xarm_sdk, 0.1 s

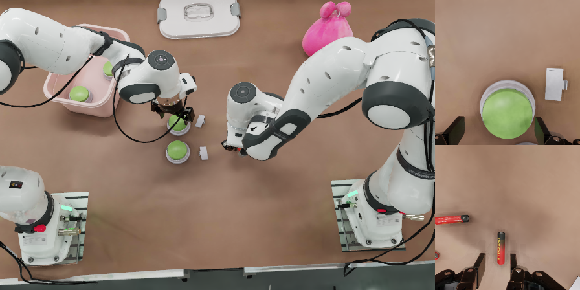R 218 -110 23, 0 -1 -100, -55 84 -1, 31. L 315 110 48, 0 1 -100, -34 -94 -1, 84. Camera -272 -23 1195, 39 -1 -92, -5 -100 -1
right.set_servo_cartesian([217.8, -109.7, 22.9, -179.5, -0.4, -146.8])
right.set_gripper_position(317)
left.set_servo_cartesian([314.6, 110.3, 47.7, -179.4, 0.5, -19.7])
left.set_gripper_position(845)

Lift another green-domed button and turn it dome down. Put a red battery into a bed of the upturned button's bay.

right.set_servo_cartesian([221.7, -104.1, 14.8, -180.0, -0.2, -146.7])
left.set_servo_cartesian([315.6, 99.7, 35.6, -180.4, 0.2, -19.6])
left.set_gripper_position(849)
